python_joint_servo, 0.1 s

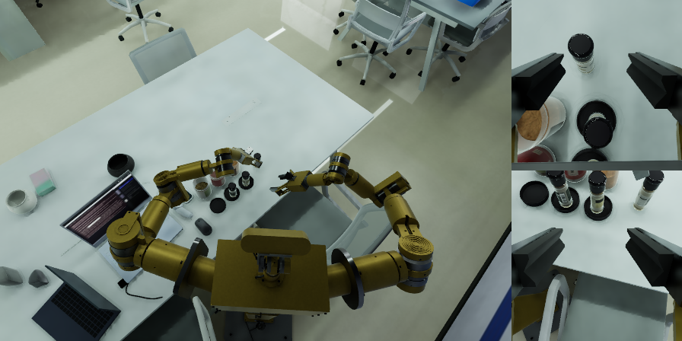R joints -36 69 49 -109 51 94 14, 421 -36 210, 30 52 -80, 87 -50 0, 65. L joints 21 81 -22 -80 -43 79 -42, 579 74 163, 44 -33 -83, -59 -81 0, 65. Camera -179 43 1423, 48 2 -88, 5 -100 1
right.servo_j([-0.626, 1.202, 0.854, -1.901, 0.884, 1.643, 0.244])
right.gripper.move(0.065)
left.servo_j([0.368, 1.408, -0.375, -1.397, -0.747, 1.380, -0.739])
left.gripper.move(0.065)

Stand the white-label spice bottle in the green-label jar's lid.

right.gripper.move(0.066)
left.servo_j([0.354, 1.396, -0.378, -1.288, -0.804, 1.302, -0.614])
left.gripper.move(0.066)
